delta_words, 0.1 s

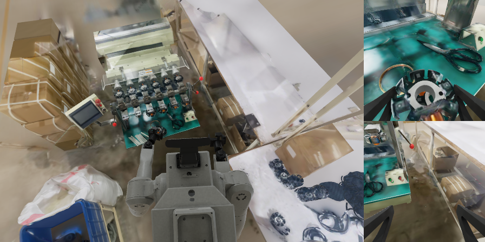R 252 1326 582, -4 37 93, 100 0 5, 90. L -207 1486 701, 30 38 88, 95 -1 -32, 81. Camera 1563, 0 88 47, 100 0 0

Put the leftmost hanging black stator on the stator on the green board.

R close 1 L right 14 down 1 away 4 tipaway 1 cw 2 close 40
